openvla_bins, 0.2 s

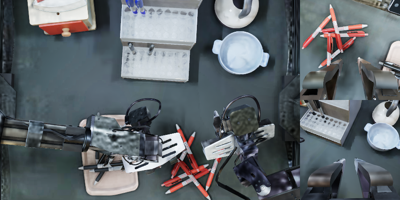R 166 32 683, -22 -64 73, 95 -32 0, 16. L 39 160 772, 30 30 91, -90 41 16, 26. Camera 852, 1 -2 -100

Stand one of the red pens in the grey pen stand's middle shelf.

128 128 128 128 128 128 65 140 132 136 122 119 115 111
